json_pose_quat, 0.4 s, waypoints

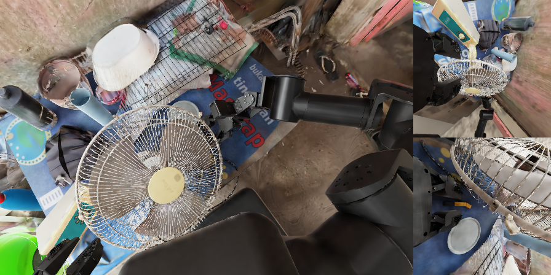R 362 -158 16, 18 71 -68, 97 -25 0, 34. L 254 223 228, 44 -65 -61, -49 -75 44, 59. Camera 157 -37 793, 24 -17 -95, -57 -82 1
{"right": {"position": [0.362, -0.158, 0.016], "rotation": [0.245, -0.725, -0.563, -0.314], "gripper": 0.034}, "left": {"position": [0.254, 0.223, 0.228], "rotation": [0.311, 0.883, -0.168, 0.310], "gripper": 0.059}}

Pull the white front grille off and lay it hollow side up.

{"right": {"position": [0.346, -0.212, 0.060], "rotation": [0.260, -0.734, -0.544, -0.313]}, "left": {"rotation": [0.310, 0.883, -0.167, 0.310]}}
